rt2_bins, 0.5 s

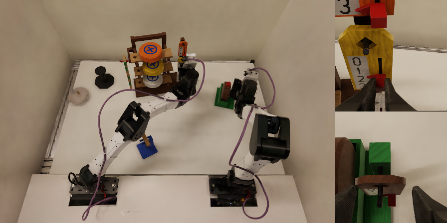R 454 -388 122, 88 -24 -41, -26 -97 1, 51. L 558 -100 185, 100 9 -3, 9 -100 2, 8. Camera -166 -8 964, 50 -1 -86, 0 -100 1

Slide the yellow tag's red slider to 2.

0 128 128 128 128 128 128 101 128 128 128 128 128 128 255
